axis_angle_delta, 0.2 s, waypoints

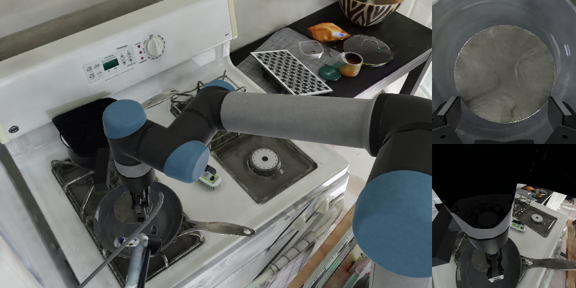R 469 346 112, 0 0 -100, 85 -53 0, 77. Camera -31 521 921, 52 -39 -76, -60 -80 1

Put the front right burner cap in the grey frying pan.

position: 0.0 2.4 -4.8; rotation: -0.02 0.02 1.00 2.0; gripper: 6.7
